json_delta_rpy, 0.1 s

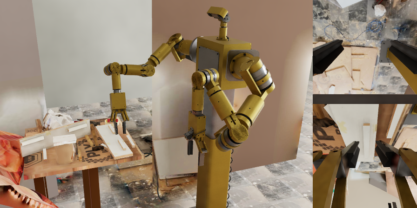R 559 -28 98, 6 41 -91, -100 -3 -7, 34. L 347 492 152, 1 2 -100, 0 -100 -2, 91. Camera 939 1615 880, -32 -88 -34, -94 34 0

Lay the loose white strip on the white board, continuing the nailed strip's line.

{"right": {"position": {"x": 0.6, "y": -3.0, "z": 5.5}, "rotation": {"roll": -0.1, "pitch": -0.1, "yaw": 0.1}, "grip": 0.40}}
